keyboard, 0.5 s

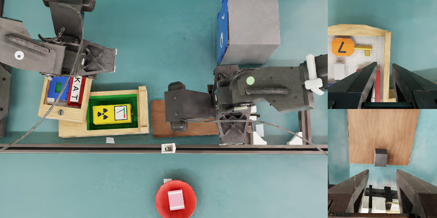R 119 747 129, 0 100 0, -5 0 100, 31. L -173 714 241, 2 94 33, 99 2 -12, 17. Camera 804, -1 98 18, 100 1 0

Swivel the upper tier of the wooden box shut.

R> x1 L> x1
